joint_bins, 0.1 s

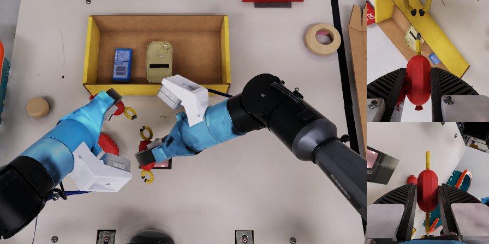R joints 27 99 -60 61 60 -41, 223 37 261, -18 75 -63, -48 49 73, 27. L joints -44 69 -46 30 32 73, 297 104 314, 68 -26 -69, -43 62 -65, 27. Camera 122 -29 834, 27 1 -96, 0 -100 -1

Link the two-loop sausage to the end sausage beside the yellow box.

128 128 127 127 128 129 0 128 128 128 128 128 128 0
